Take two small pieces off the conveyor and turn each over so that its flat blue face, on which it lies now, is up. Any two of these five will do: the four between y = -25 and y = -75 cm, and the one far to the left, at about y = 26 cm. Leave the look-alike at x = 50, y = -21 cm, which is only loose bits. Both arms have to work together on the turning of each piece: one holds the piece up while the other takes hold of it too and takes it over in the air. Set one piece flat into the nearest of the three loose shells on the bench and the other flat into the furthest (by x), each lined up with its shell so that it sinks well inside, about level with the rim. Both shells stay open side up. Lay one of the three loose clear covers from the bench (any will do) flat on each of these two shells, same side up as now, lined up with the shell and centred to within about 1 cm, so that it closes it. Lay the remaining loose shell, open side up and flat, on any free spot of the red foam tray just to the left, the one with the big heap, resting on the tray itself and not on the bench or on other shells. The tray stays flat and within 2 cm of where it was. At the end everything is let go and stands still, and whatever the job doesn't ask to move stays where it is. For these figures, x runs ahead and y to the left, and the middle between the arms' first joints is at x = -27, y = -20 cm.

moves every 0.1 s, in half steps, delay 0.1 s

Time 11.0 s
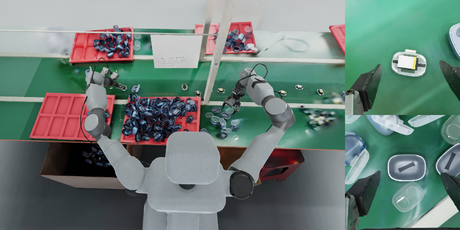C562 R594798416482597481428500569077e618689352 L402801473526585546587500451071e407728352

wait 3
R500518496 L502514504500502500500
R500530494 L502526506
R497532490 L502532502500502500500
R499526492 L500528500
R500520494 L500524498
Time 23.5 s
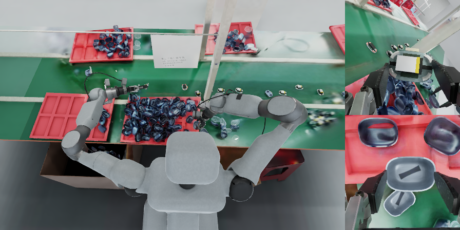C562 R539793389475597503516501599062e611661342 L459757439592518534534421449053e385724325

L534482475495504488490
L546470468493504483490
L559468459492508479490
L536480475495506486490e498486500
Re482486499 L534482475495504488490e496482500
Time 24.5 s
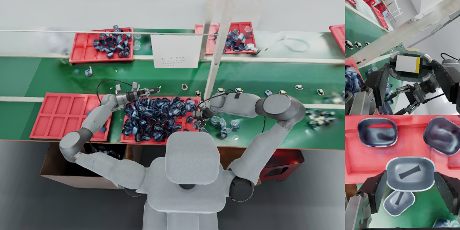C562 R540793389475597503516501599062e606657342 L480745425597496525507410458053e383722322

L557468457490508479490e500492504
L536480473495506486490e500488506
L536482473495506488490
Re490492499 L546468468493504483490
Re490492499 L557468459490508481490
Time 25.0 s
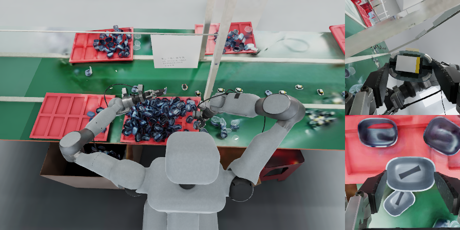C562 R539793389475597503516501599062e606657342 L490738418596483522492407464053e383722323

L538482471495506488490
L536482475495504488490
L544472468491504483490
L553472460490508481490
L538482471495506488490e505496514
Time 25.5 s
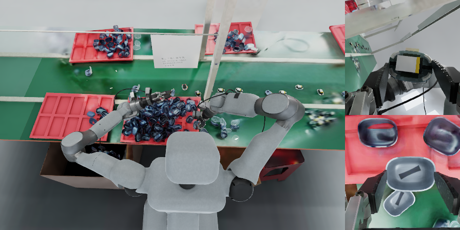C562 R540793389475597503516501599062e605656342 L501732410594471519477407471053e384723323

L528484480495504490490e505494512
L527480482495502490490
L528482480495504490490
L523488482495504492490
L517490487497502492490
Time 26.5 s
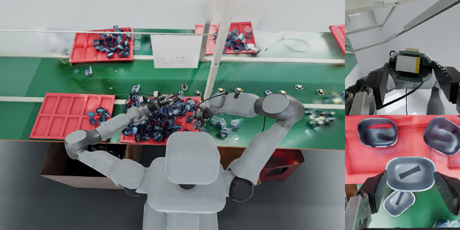C562 R540793389475597503516501599062e605656342 L512726402590460518464409479053e386724327

L506494496
L502496498
hold
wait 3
R488518503500498502490
R480532506
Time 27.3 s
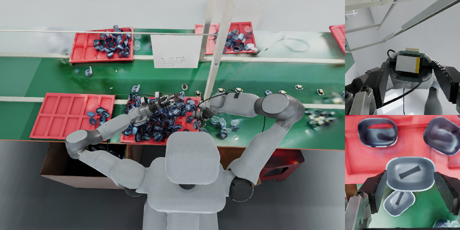C562 R539794389475597504516500599062e604656342 L513725401589459517462410480053e386725327

R482534501498498502490
R484526501
R488522503498498502490
R490516501
R496514500
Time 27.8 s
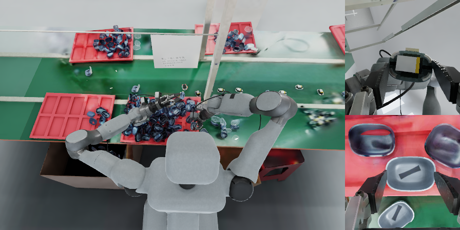C562 R536800390473596503515501599062e602661347 L513725401589459517462410480053e386725327

R496514498
R498516498
R500516498
R500516498
R500512498
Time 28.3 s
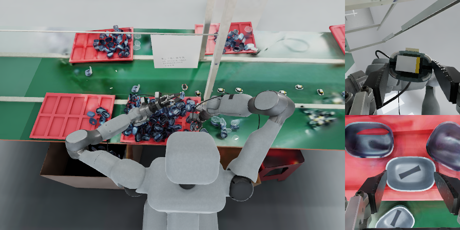C562 R535803391473596503515501599062e602663349 L513725401589459517462410480053e386725327

R500506498
hold
hold
R500502498500500500514
R500502500500500500507
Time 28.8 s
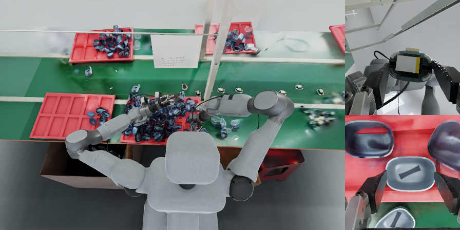C562 R535804391473596503515501599062e602663350 L513725401589459517462410480053e386725327

hold
hold
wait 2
R500466500502500502500
R500430500502500504500
R496410506509496513500
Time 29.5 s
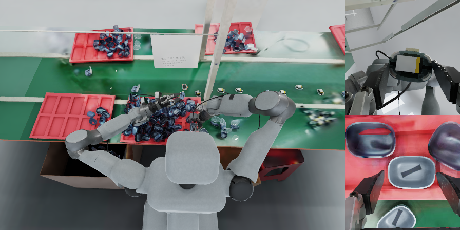C562 R535800390472596503514502599068e604662347 L513725401589459517462410480053e386725327

R493406509516494525500
R494418504516496529486e588502427
R494428504518496531486e589518433
R490432503519494533490
R492432505519494533500
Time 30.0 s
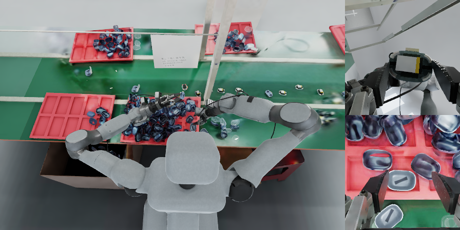C562 R533779392450586514510490599056e621660331 L513725401589459517462410480053e386725327

R494434504516494531500
R494434504516494531500
R493432507519494533500
R494434506519494533500e554554454
R494434506518494531500e547556458
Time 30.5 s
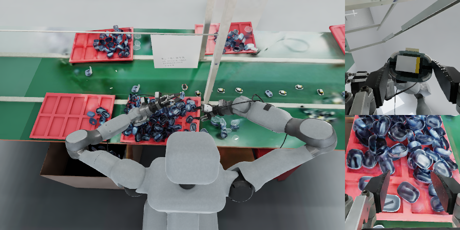C562 R531762394427564523509476597055e636669317 L513725401589459517462410480053e386725327

R493432509518494531500
R495432508517494533500
R497436508517496533500
R497436510518496531500
R495434510518494531500
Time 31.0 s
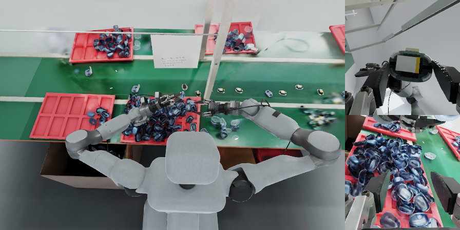C562 R529744395410535526512463592055e645681310 L513725401589459517462410480053e386725327

R497434510518494531500
R499436512516496531500e512544505
R489458513510498523500e507538511
R483480511505498514500
R481490508505498508500
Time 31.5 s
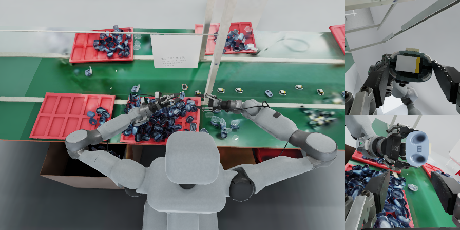C562 R527730398404509525518454587055e647689311 L513725401589459517462410480053e386725327

R487490509504500506500
R488494505e504526506
R488492505502500504500e506532506
R488488505503498508500
R488492505502498506500
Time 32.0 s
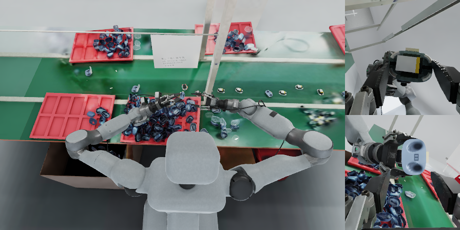C562 R524728399403504524519453586055e647692314 L513725401589459517462410480053e386725327

R493496507
R496498502e506520498
Re506520496
hold
hold
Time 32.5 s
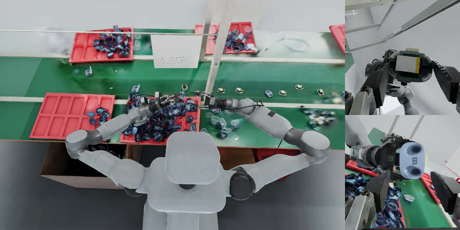C562 R522727400403502524520452586055e646695316 L513725401589459517462410480053e386725327

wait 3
R489500507
R479502514
R477504514
R483504511e497518512
R487504507e501524508
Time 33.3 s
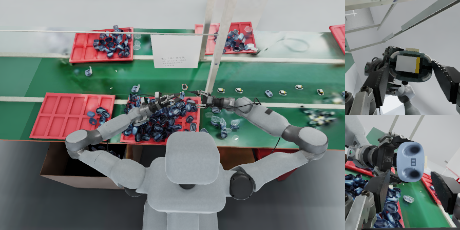C562 R518727402403502524520452586055e645694320 L513725401589459517462410480053e386725327

R488504505
R489504507
R486504505
R486504505e499516508
R492504503e502522502
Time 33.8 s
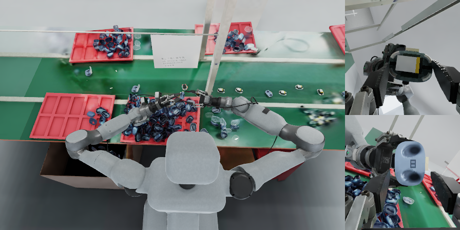C562 R515728403403502524520452586055e644697322 L513725401589459517462410480053e386725327

hold
hold
hold
hold
hold
hold
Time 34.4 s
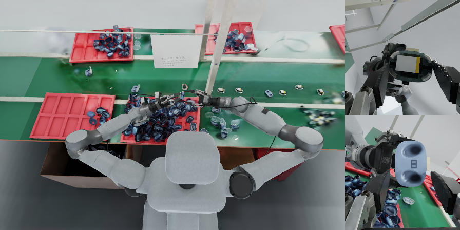C562 R514728403403502524520452586055e644699323 L513725401589459517462410480053e386725327

hold
R500500502502500498469
R500500502500500498469
R500498500500500500479
R498498500500500500490
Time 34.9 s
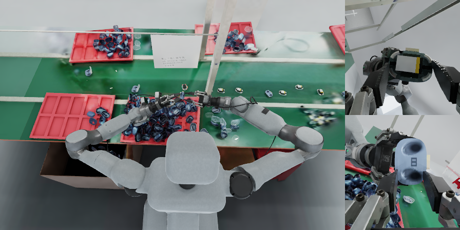C562 R515729404403503524519452586034e644699322 L513725401589459517462410480053e386725327

R498498500500500500490
R500498500500500500490
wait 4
L500500500500500500514
L500500500500500500507
hold
hold
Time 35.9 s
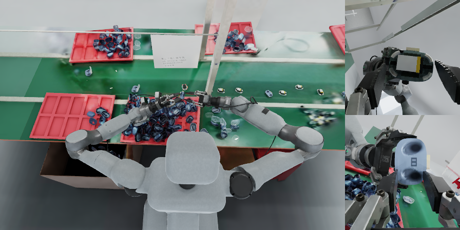C562 R515728404403503524520452586034e645699322 L513725401589459517462410480061e386725327

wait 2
L478510506
L455518510
R526518496497498492490 L445524516
R552534494495498486490 L451522516
R555528506495502488490e516516469 L463516511
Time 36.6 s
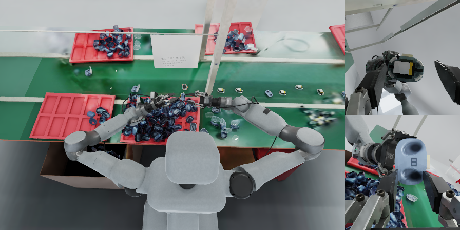C562 R518731402403507522516452586034e645699321 L505727403589458517462410480060e385725325

R547534508495500486490e511516481 L465516511
R545546508493498483490 L465516509
R551554512492498481490 L463518511
R535534509495500488490 L475512508
R535534511495500488490 L488506503
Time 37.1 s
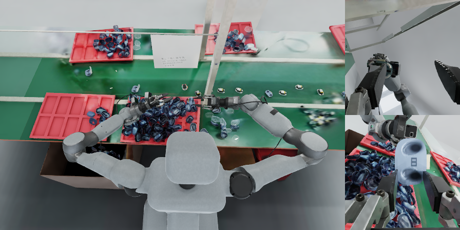C562 R529741403404521519508456589034e647701317 L497731405589458517462410480060e384724323

R543548507493498483490 Le500484506
R551556512492498481490 Le501482508
R533534509495500488490
R533534513493502487490
R543544515492500481490
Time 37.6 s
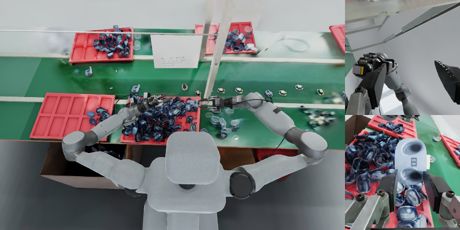C562 R539752404408535516501461592034e647700317 L496732405589459517462410480060e384722324

R552552520492500477490
R533532515495500486490
R533528517493502487490 Le503486508
R544542521490504479490 Le503484510
R550546528490504477490
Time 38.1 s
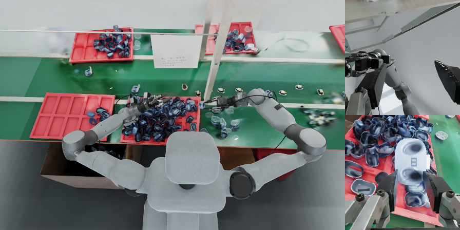C562 R549763408415551513495468595034e646698320 L496731405589458517462410480060e384721325

R551544530490504477490
R553544534490506477490
R547538530490506479490
R549540532490506477490
R551540536490506475490 Le503486510
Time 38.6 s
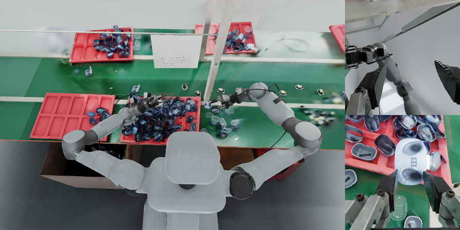C562 R561774414428568510493478597034e642695327 L496731405589459517462410480060e384720325

R545534535492506479490 Le503484510
R545534535492506479490
R551540538488508475490
R543534535490508477490
R545534535490508477490
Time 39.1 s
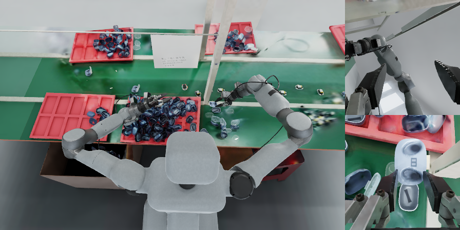C562 R572783423444583507495488599034e635692336 L496731405589459517462410480060e384719326

R547534534490508477490
R541532535492508481490
R526520520495506488490 Le503488508
R523516514495504490490 Le503486510
R523516516495504488490
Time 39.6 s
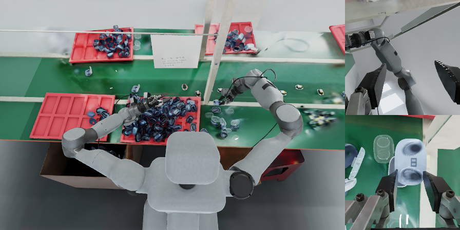C562 R580789430458591504499495600034e627692345 L496731405589458517462410480060e385718327

R521518516495504488490
R517514513495504492490
R517512511497504492490
R515512509498502494490
R511510507498502494490
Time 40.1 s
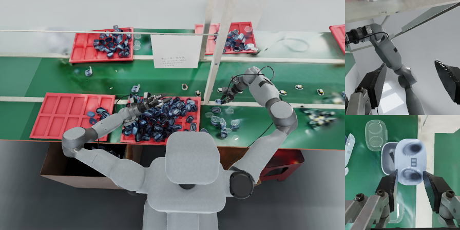C562 R585792433465594502501499600034e623692349 L496731405589459517462410480060e385717327

R513510509498502494490
R513510509498502494490
R508508505 Le503488508
R504504500 Le503490508
R504502500e492494505
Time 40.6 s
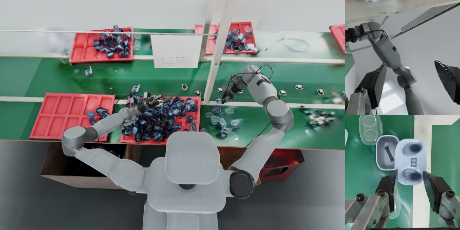C562 R586794435469595501503500600034e620693351 L496731405589458517462410480060e385716328

R502502500e492494505
R504500502
hold
hold
hold
